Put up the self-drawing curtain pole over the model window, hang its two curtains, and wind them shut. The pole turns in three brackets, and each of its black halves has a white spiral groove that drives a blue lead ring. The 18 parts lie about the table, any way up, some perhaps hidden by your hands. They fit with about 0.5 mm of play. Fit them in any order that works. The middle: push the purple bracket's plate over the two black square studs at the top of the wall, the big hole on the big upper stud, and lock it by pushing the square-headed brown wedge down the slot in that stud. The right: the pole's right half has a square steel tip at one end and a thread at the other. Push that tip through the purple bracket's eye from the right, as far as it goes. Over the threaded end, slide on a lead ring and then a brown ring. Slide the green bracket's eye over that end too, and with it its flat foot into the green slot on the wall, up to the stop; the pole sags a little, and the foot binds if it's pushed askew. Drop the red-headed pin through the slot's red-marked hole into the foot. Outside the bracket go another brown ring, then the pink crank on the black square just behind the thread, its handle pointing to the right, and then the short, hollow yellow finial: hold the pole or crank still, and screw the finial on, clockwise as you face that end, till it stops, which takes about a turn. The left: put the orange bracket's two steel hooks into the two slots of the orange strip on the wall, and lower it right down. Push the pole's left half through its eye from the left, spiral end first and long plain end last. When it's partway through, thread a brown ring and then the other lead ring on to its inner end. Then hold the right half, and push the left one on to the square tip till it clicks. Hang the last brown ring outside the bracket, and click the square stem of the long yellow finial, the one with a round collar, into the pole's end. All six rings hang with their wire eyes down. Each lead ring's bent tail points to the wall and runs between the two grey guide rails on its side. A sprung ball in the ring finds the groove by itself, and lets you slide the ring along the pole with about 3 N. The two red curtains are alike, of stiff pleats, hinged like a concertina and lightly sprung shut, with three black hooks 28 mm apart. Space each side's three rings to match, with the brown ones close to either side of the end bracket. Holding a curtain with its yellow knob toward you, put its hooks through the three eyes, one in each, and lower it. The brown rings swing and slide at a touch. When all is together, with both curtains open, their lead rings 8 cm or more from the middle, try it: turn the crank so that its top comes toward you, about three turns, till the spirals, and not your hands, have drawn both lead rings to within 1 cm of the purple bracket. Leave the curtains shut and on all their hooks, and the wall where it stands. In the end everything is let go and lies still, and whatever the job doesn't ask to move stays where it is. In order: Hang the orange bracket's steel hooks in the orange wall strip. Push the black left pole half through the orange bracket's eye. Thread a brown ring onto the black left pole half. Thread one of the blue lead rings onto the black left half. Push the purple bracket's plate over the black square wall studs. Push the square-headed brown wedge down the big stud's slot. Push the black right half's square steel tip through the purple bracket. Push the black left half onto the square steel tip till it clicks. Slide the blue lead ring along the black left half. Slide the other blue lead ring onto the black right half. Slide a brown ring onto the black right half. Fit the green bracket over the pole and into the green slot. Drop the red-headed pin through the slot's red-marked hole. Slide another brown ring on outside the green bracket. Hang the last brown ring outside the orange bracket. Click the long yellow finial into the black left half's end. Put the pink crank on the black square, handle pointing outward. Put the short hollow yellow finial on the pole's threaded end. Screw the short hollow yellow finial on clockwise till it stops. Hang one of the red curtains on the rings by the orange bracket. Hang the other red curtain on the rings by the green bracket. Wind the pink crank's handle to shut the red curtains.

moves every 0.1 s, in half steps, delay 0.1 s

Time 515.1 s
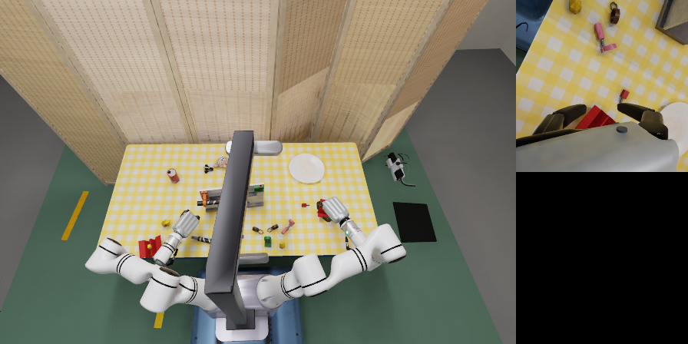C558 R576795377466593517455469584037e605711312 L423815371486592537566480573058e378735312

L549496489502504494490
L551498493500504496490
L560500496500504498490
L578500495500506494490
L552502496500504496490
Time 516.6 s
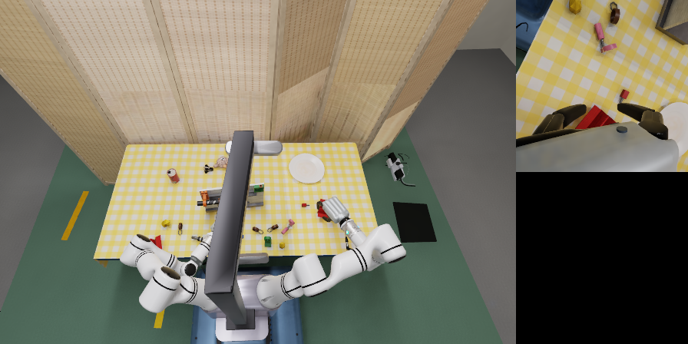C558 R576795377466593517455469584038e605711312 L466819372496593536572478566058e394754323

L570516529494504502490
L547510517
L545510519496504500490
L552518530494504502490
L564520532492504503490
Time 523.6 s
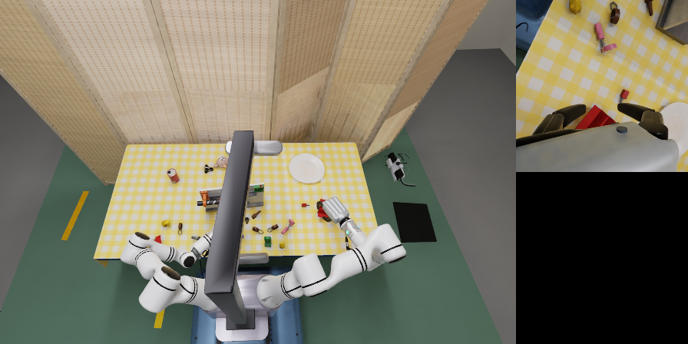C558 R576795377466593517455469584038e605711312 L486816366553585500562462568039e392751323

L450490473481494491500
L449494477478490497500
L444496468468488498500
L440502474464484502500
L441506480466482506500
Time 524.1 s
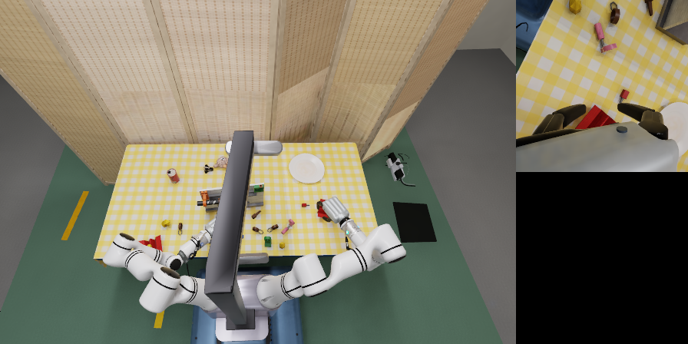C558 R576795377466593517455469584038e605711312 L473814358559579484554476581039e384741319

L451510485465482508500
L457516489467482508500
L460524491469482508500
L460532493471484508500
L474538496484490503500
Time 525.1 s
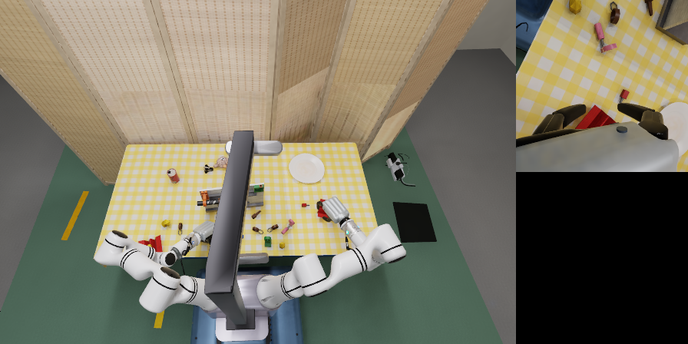C558 R576795377466593517455469584038e605711312 L458827354558575469538509592039e381735318

L494516498
L494516498
L496516498
L496514500
L498508500
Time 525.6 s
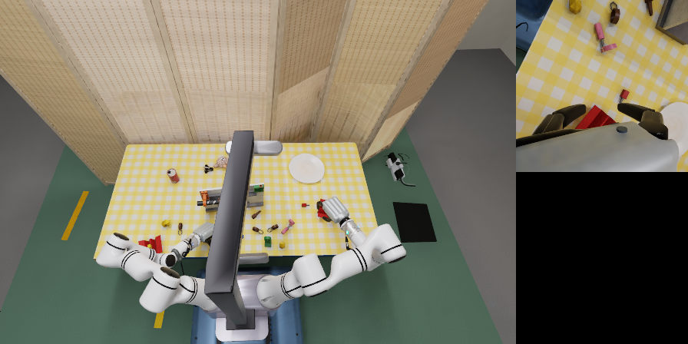C558 R576795377466593517455469584038e605711312 L457831354558575469538509592039e381738317

L498504500
hold
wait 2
L498512500498500502500
L498522500496500502500
L498522502496500502500
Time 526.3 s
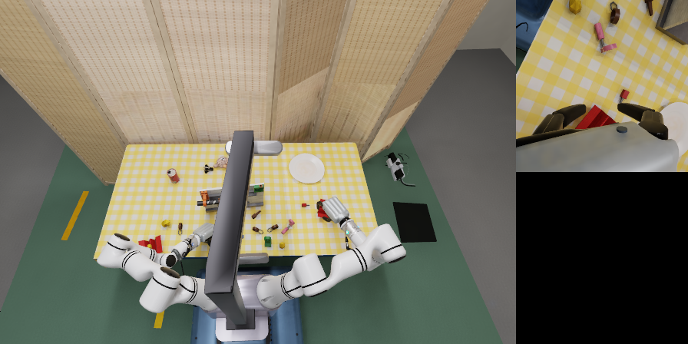C558 R576795377466593517455469584038e605711312 L456833354558575468537511592039e382739317

L500512502
L502510500
L500514500
L500514500
L500508500
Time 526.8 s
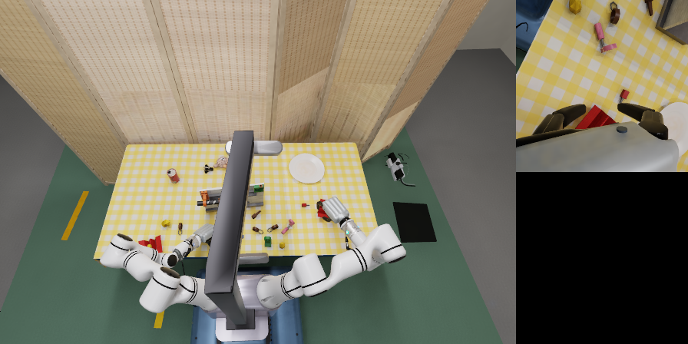C558 R576795377466593517455469584038e605711312 L456837354557575467537512592039e383741318

L500508500
L498510500
L500508498
L500506498
L500502500500500500461
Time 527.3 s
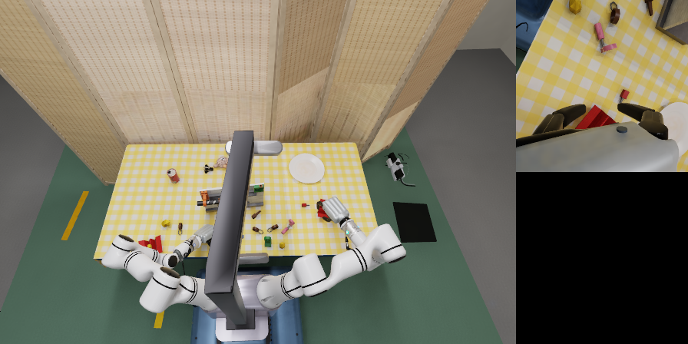C558 R576795377466593517455469584038e605711312 L456839354557575467538512592039e383743317

L498502500500500500461
L500500500500500500482
L500500500500500500482
L500500500498500500482
hold
hold
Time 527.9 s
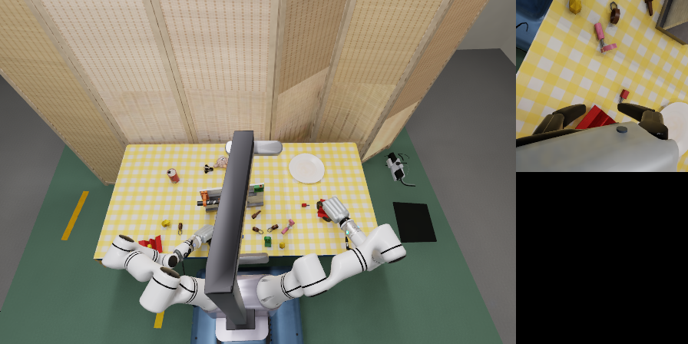C558 R576795377466593517455469584038e605711312 L456839354557575467538512592022e383743318

hold
hold
L498492500
L498484502
L496470506
L495460508
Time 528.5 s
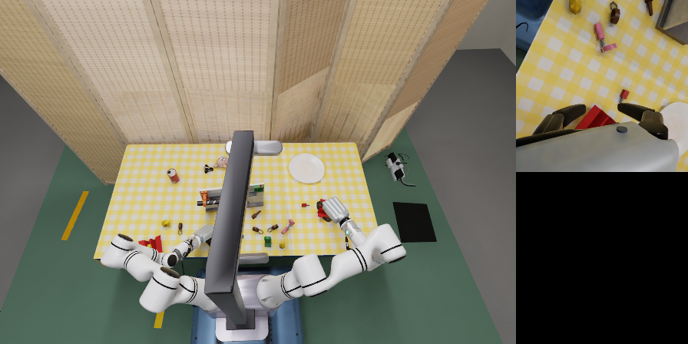C558 R576795377466593517455469584038e605711312 L456837354557574465538513592022e383741318

L489454511502498500490
L485450515502496500490
L472458528504488500490
L459468539504482500490
L464486554504472500490
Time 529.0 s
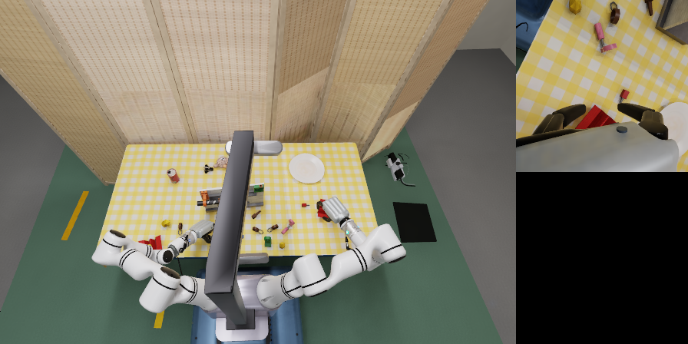C558 R576795377466593517455469584038e605711312 L452828358559575469533513594022e381733318

L477498567504466500490
L514504565502466498490
L536510563504470498490
L537506545502478496490
L544508537502480498490
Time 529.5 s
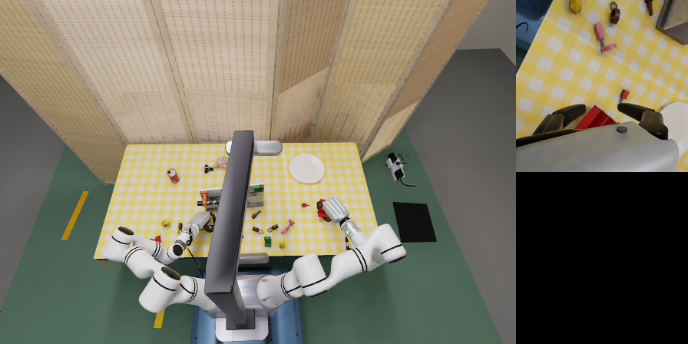C558 R576795377466593517455469584038e605711312 L451829372564575487506511599022e386738323

L547510539502480500490
L556508534502482498490
L536506525502486498490
L531508518502488498490
L525510516502488500490
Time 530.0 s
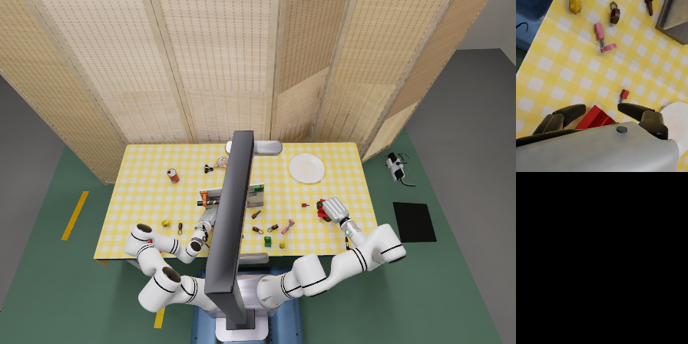C558 R576795377466593517455469584038e605711312 L461831380566575498491511599022e397747329

L525506512502490500490
L519504509502492500490
L515504509502494500490
L513504509502494500490
L513502509502494500490
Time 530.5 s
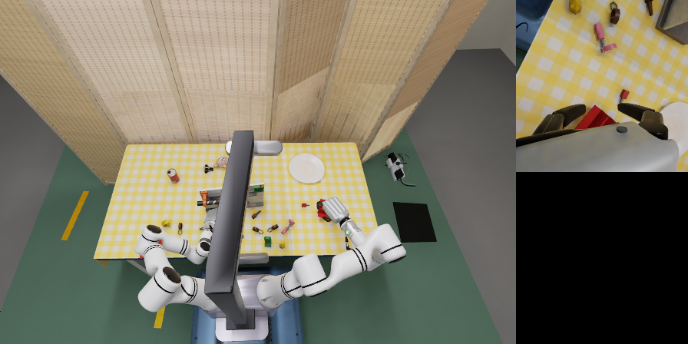C558 R576795377466593517455469584039e605711312 L466834382566575503484510598022e404753331

L513502509502494500490
L511504509502494500490
L506502506
L502498504
L500496504
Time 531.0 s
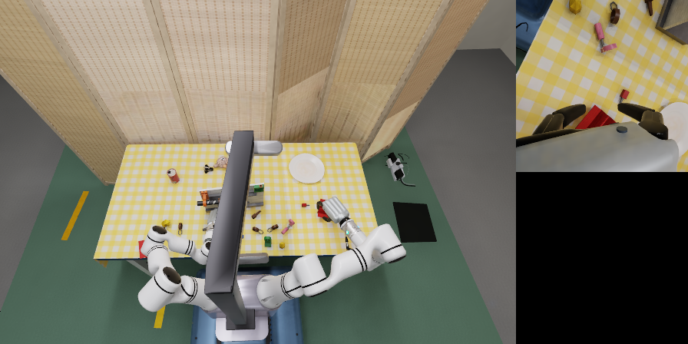C558 R576795377466593517455469584039e605711312 L468835383565575506480510598022e407756331

L500496504
L500498504
L500498504
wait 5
L500506500
L500512500
L498518496
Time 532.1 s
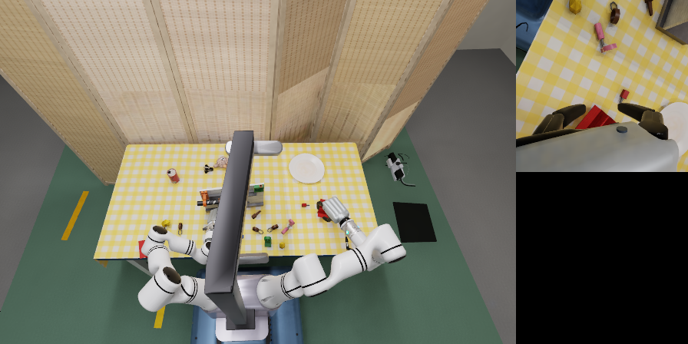C558 R576795377466593517455469584039e605711312 L468835384565575507480509598022e408756331

L498518496498498500490
L498518496
L500516496
L498512496
L498508496
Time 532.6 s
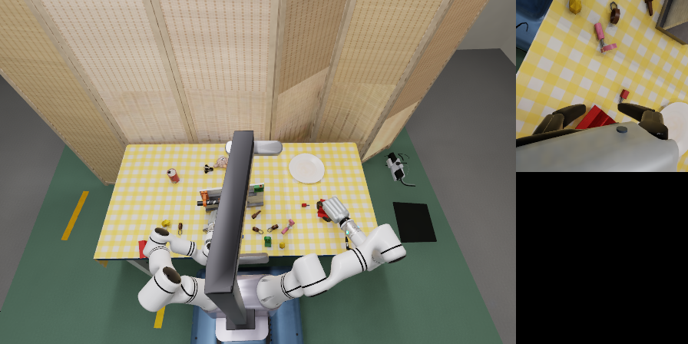C558 R576795377466593517455469584039e605711312 L468838383565575507479509597022e409758330

L498504498
hold
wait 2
L500502498500498500519
L500502498500498500519
L500502498500500500515
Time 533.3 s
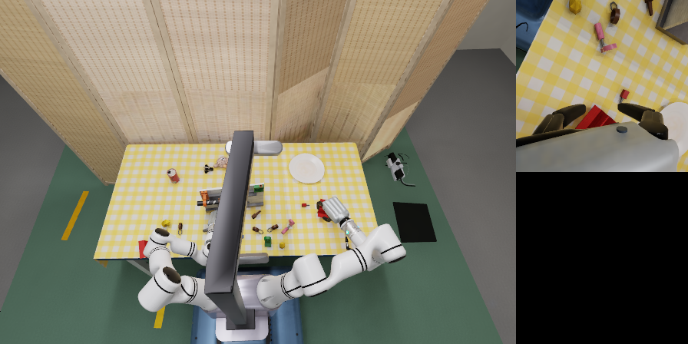C558 R576795377466593517455469584039e605711312 L468839383565575507478509597026e409759330

L498500500500500500505
hold
hold
hold
hold
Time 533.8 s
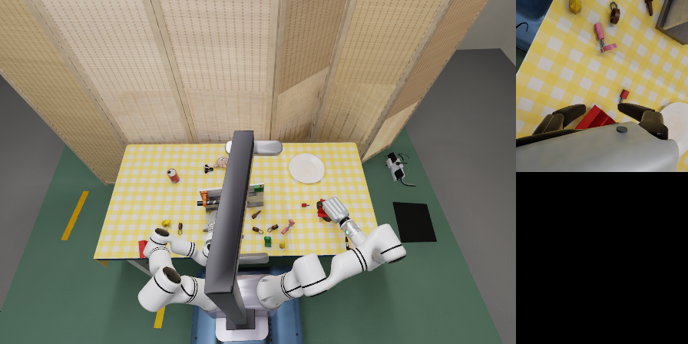C558 R576795377466593517455469584039e605711312 L468839383565575507478509597031e409758330

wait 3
R476510502502496494493 L494470496
R454520505505494486493 L488442493
R446520504503494490500 L486436499
R448520504501494488500 L465460488
R447522506503494482500 L446478472
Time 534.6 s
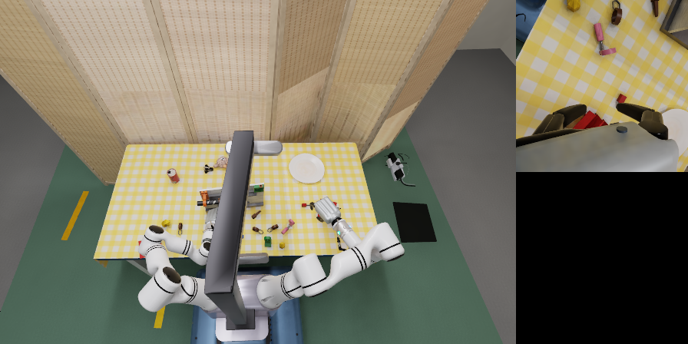C558 R569798378475595519449471581037e604712314 L466830381565575507479509597031e404754330

R441522506503492484500 L430488465
R464514502501496492500 L459492481
R460514503503496492500 L459492483
R447524508505492484500 L450488475
R427526507505490484500 L430488469
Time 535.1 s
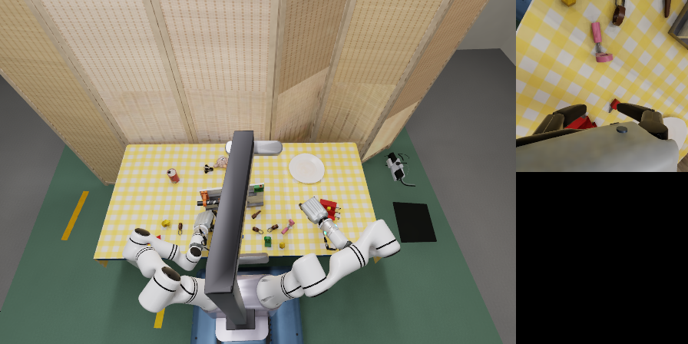C558 R558803380489597522440476576037e603715318 L454826375566575507479509597031e394749325

R458516503503496492500 L457492481
R456516501500496494500 L457492483498498504500
R447522508503494484500 L449486477496498506500
R425526505503490486500 L432484471495498508500
R456516503502496494500 L459490483
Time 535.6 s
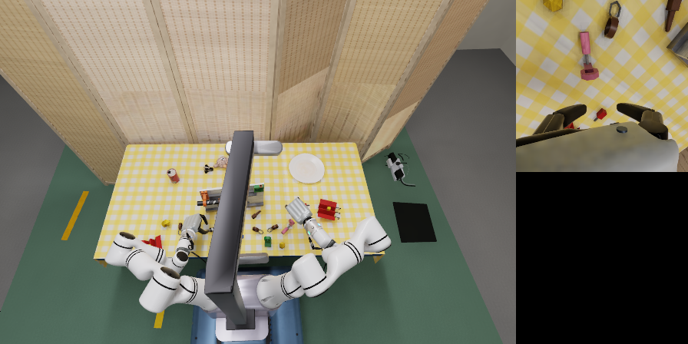C558 R545809382502596526432482571036e600722324 L440823368563577507477511597031e384741319

R456516501502496494500 L457488485498500504500
R447522508505494486500 L449482481496500504500
R427524507505492488500 L429480477495500510500
R456514505502496496500 L457488485498500506500
R458514505502496496500 L457484487500502506500
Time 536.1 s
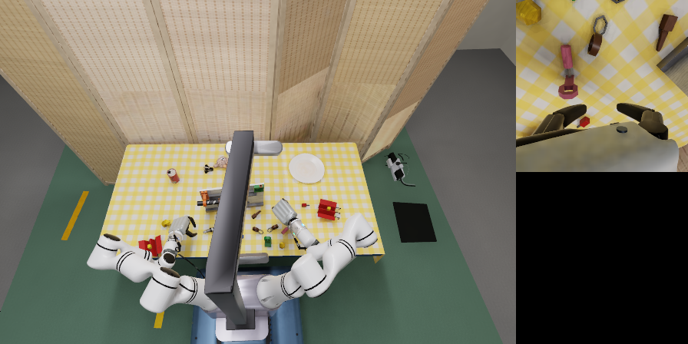C558 R532814383510595530426486566036e594732331 L427820364560580505476512596031e377729313

R449522513507494486500 L449478483500506506500
R429526509505492486500 L429474483499504510500
R433526512507494486500 L429472485503508512500
R433526512509494489500 L433468487505514514500
R433526512509492489500 L431468487505514516500e496434466
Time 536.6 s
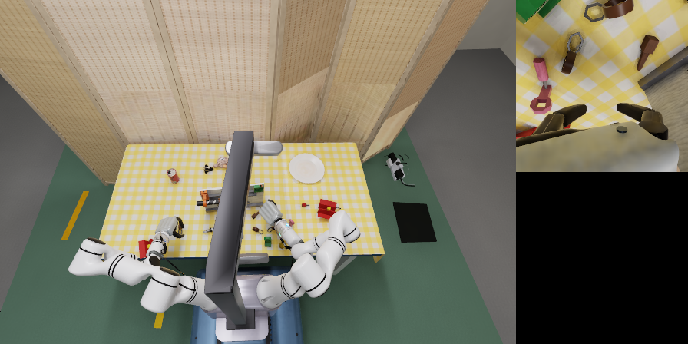C558 R518820386520591537421492561036e583742338 L414813360555583503481510598031e374716305

R435530514509492485500 L436468494509516517500
R437532516511492483500 L444470498513520517500
R441530512511492487500 L452474499511518515500
R453540511515492485500 L456474501515520515500
R465550512517492483500 L462474505517522517500
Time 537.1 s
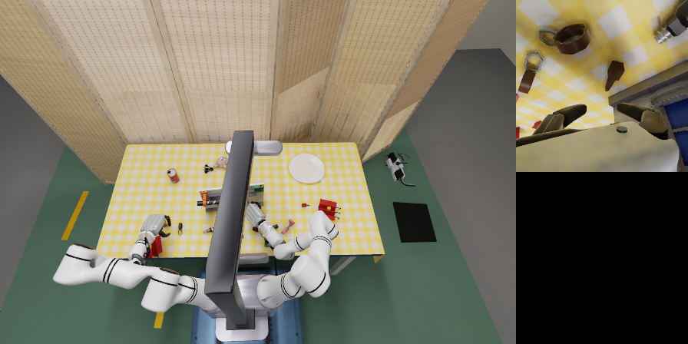C558 R503827390529583548416498554036e567752342 L401805359545589504496498600031e373705297

R476540504513494489500 L472482502511516513500
R488516501506496494500 L478480506515518511500
R496502500 L475478508519522513500
L482486505513514511500
L488490505513516511500
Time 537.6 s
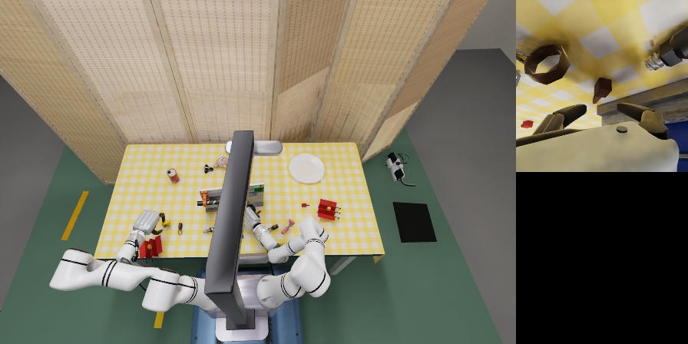C558 R499834391533577555414500551036e560759340 L395799361537593510514484598031e373704294

L489488507517520509500
L488490505516516507500
L492492503510510507500
L494490506508508505500
L493490508510508505500
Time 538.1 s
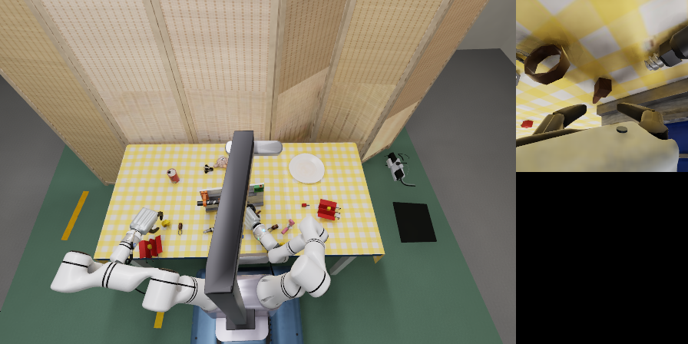C558 R499834391533577555414500551036e560759340 L392796363532593516527474593031e372707293

L493490508510508505500
L495490508510510505500
L498492506506506502500
L498498504
hold
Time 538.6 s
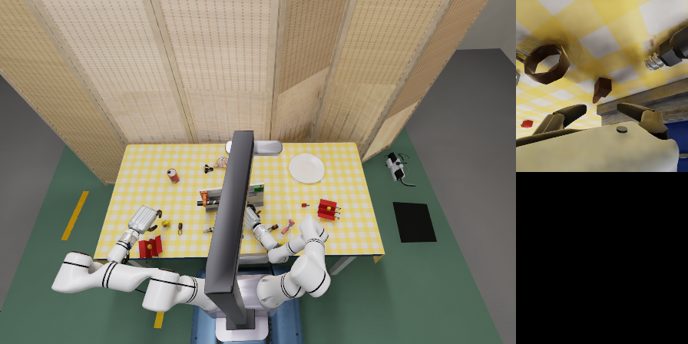C558 R499833391533577555414500551036e560759340 L391794364531593520533469589031e371709293

hold
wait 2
R500512500
R498522498
R498526496
R498516496
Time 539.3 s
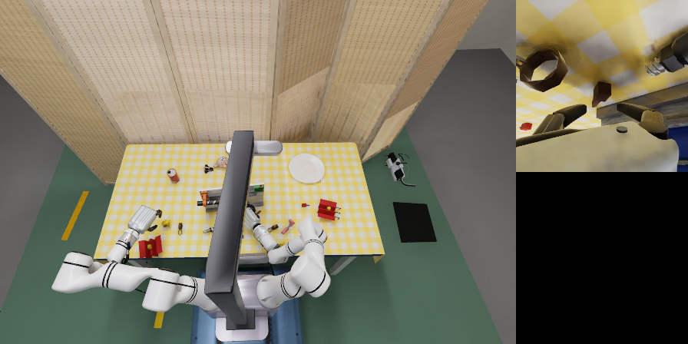C558 R499836391533576556414500551036e559760340 L391794364531593521533469589031e371709293

R500512498
R500514500
R500518498
R500512498
R500512498
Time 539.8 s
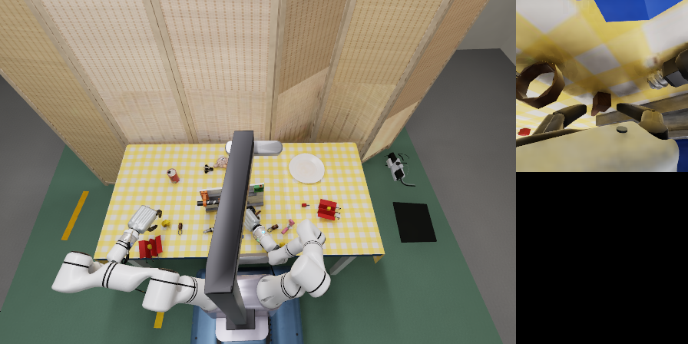C558 R498839391533576556414500551036e558762338 L391794364531593521533469589031e371709293

R500512498
R500512498
R500508498
R500504498498500502467
R500504498498500502467
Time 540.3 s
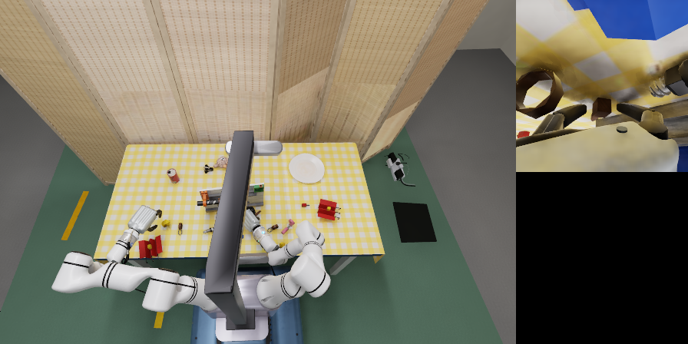C558 R498840391533576556414500551027e557763338 L391794364531593521533469589031e371709293

R502502498500500500486
R502502500500500498486
R502502500498500500486
hold
hold
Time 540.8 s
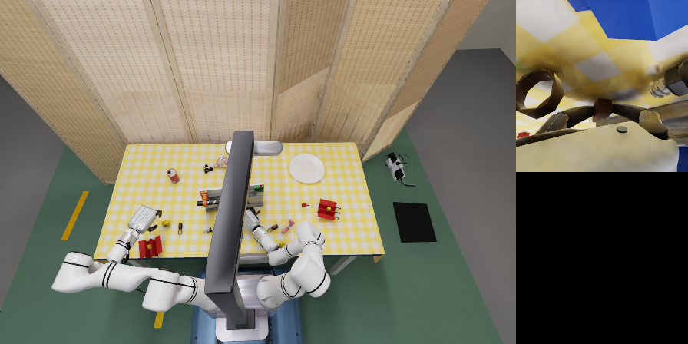C558 R498841391532577555414500551018e558763338 L391794364531593520533469589031e371709293

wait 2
R500472498500498506490
R500442498499498514490
R502438504502496528490
R502452506502494536490
R504458502500492534490
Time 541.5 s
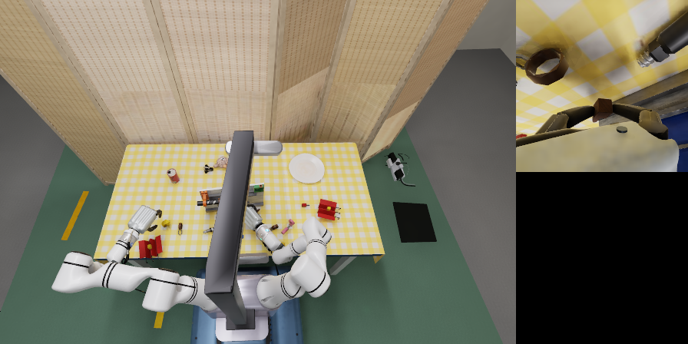C558 R498832390518582554414488549018e564758340 L391794364531593520533469589031e371709293

R502450504498492534490
R502442504498492534490
R498438502496490534490
R496432502494490534490
R496426504494492534490
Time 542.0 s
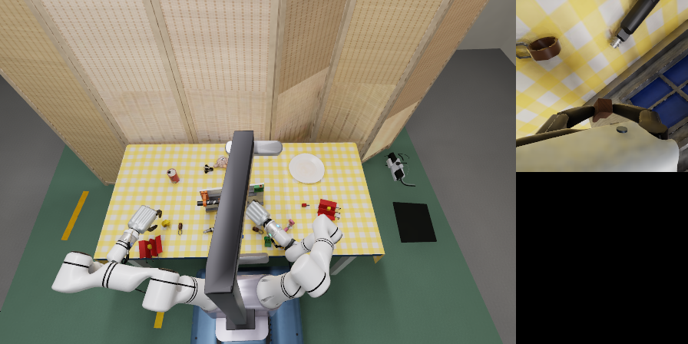C558 R497820390487587548418463544018e572752340 L391794364531593520533469589031e371709293

R492420503490494533490
R488414505488494533490
R482408507486494533490
R479406509484496533490
R475404510482500531490
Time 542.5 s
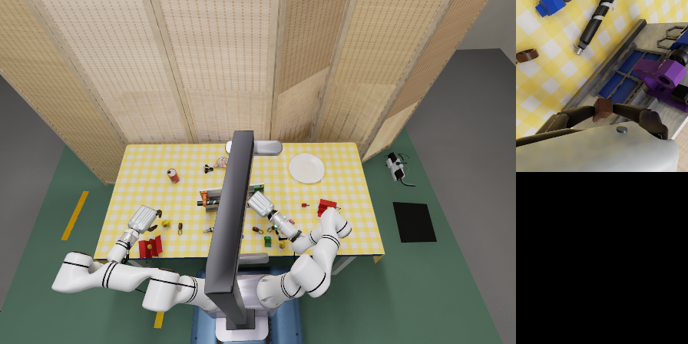C558 R494800390458584534430446547018e578741342 L391794364531593520533469589031e371709293

R475406510480502529490
R471410510476506528490
R469414514476508526490
R465420514474510524490
R467428516474514522490
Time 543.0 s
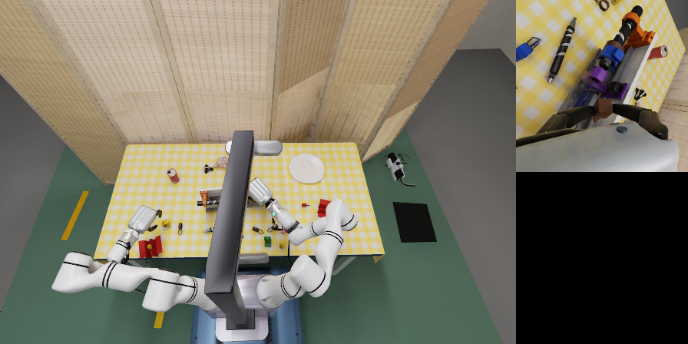C558 R487779393439577519447443563018e579729344 L391794364531593520533469589031e371709293

R467438514474516522490
R467446514474518522490
R469458516476520522490
R471466516476520522490
R473482512474522522490
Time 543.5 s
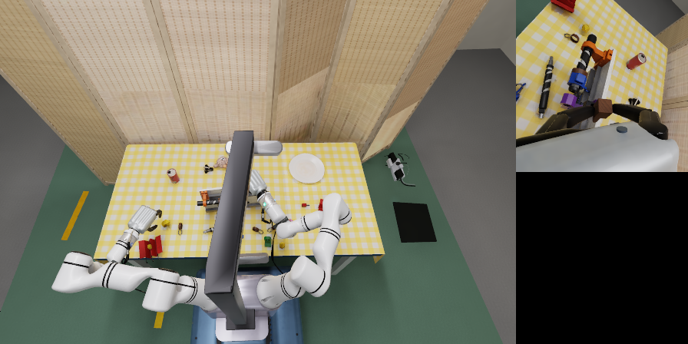C558 R480767397428568512469453582018e574725348 L391794364531593521533469589031e371709293

R477488512476524522490
R481510511487514515490
R489520509498506506490
R495524508500504502490
R495516508
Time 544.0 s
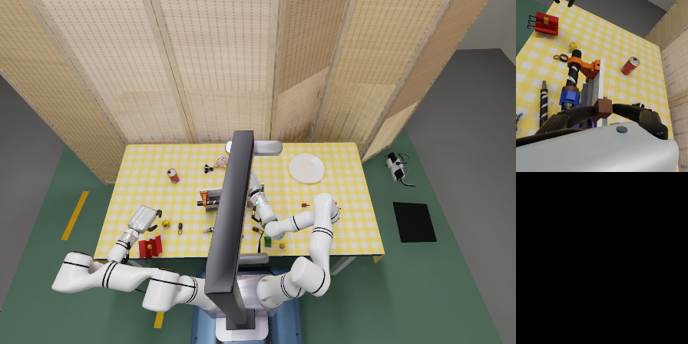C558 R475769399421561512485462591018e566730351 L391794364531593520533469589031e371709293

R497512508500502502490
R498510506
R498512504500502502490
R498512504
R498510504
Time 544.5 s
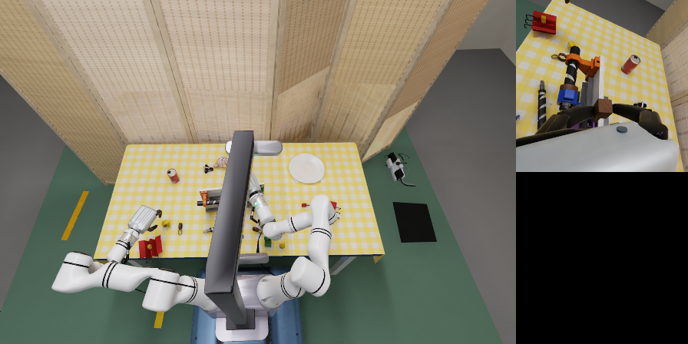C558 R474773400421560512486463592018e565734351 L391794364531593520533469589031e371709293

R498504504
hold
hold
hold
hold
hold
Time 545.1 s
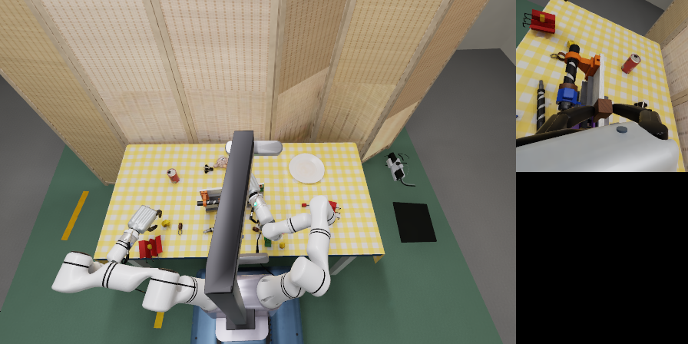C558 R473774401421560513486463592018e564735350 L391794364531593520533469589031e371709293

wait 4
R502506500498504502490
R502512500496506504490
R500516500496506504490
R502516502496506502490
R502514502
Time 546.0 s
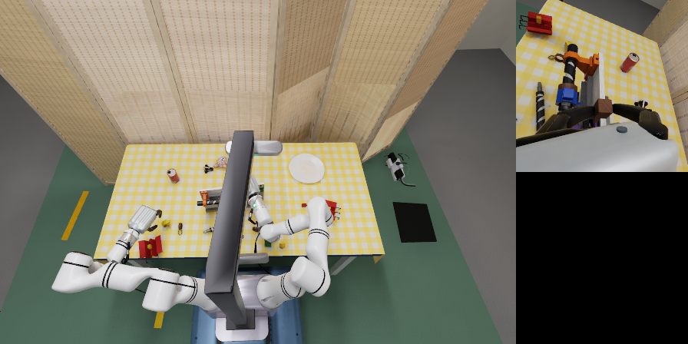C558 R473776401420558514490464593017e562738350 L391794364531593521533469589032e371709293

R502506502
hold
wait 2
R502506500498502502490
R502512500
R502512502
